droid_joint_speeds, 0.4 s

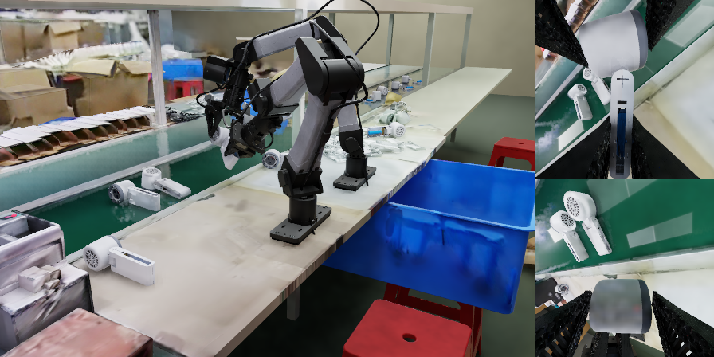R joints 21 102 84 -58 -19 44, 339 7 135, 11 39 -91, -33 -85 -40, 78. L joints -35 61 28 -11 -22 22, 277 62 105, 75 -9 -65, -52 -69 -50, 20. Camera -411 1085 460, 46 -83 -33, -87 -49 0

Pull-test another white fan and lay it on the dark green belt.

[0.00, 0.00, 0.00, 0.01, 0.00, 0.00, 0.61, 0.00, 0.00, 0.00, -0.01, 0.00, 0.00, 1.00]
